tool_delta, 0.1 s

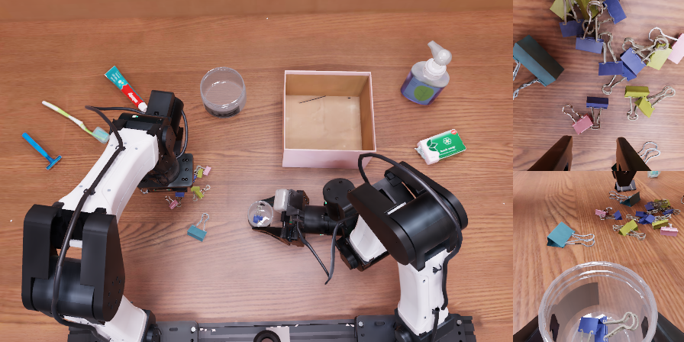R 5 878 210, -94 30 14, 15 1 99, 50. L -175 844 266, 0 100 -2, 100 0 3, 28. Camera 908, -1 94 33, 100 1 0

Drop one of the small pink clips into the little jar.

R500500500500500500494 L487494497499500456499
